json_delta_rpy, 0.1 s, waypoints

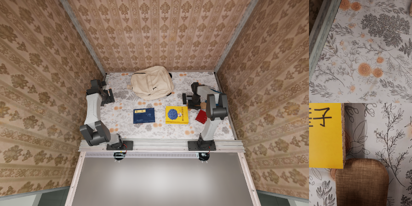R 335 -325 17, -1 1 -100, 100 -3 -1, 74. L 274 390 167, 41 14 -90, 32 -95 0, 73. Camera -171 4 956, 50 4 -87, 1 -100 -4

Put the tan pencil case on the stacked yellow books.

{"right": {"position": {"x": -2.9, "y": 0.1, "z": -4.6}, "rotation": {"roll": -0.4, "pitch": -0.5, "yaw": 0.0}}, "left": {"position": {"x": 0.1, "y": 0.0, "z": 0.0}, "rotation": {"roll": 0.2, "pitch": 0.1, "yaw": -0.4}, "grip": 0.98}}
